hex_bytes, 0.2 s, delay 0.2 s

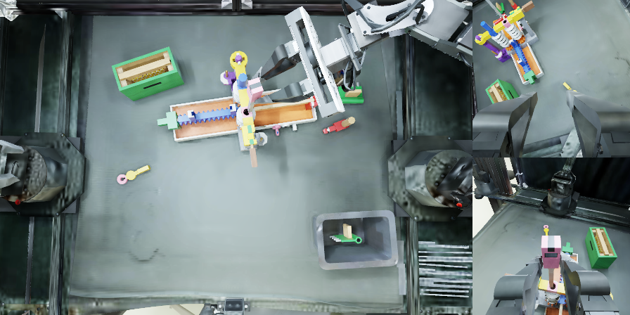R 31 431 133, -81 52 -27, -32 0 95, 20. L -315 397 21, 68 73 -1, -30 27 -92, 32. Camera 717, 0 100 7, 100 0 0

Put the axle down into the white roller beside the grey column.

7CE80582D800800800FFF8008008008008008007FF
